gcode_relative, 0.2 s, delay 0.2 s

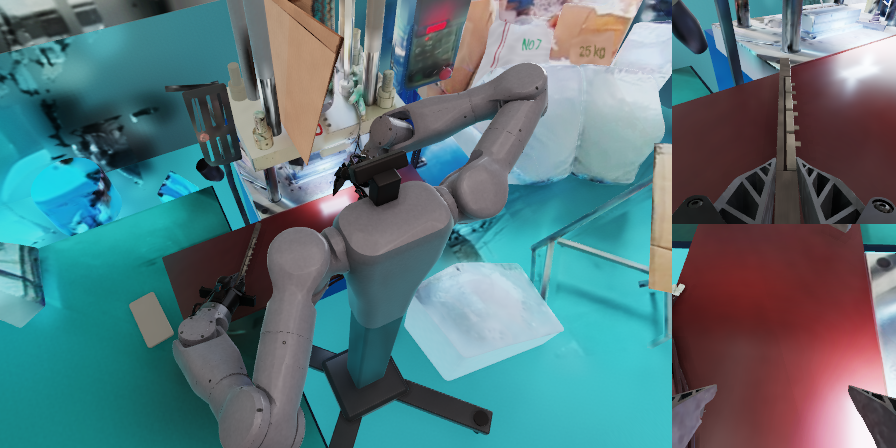R 261 -22 151, -2 57 -82, 100 4 0, 82. L 194 308 96, 72 -52 -46, -58 -81 0, 13. Camera -396 307 1159, 50 -24 -83, -43 -90 0

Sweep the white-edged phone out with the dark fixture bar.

T1 G91 G1 X0.0 Y0.0 Z0.0 A0.0 B0.0 C0.0 S82.5
T2 G91 G1 X0.3 Y0.5 Z-4.4 A0.0 B0.0 C0.0 S0.0
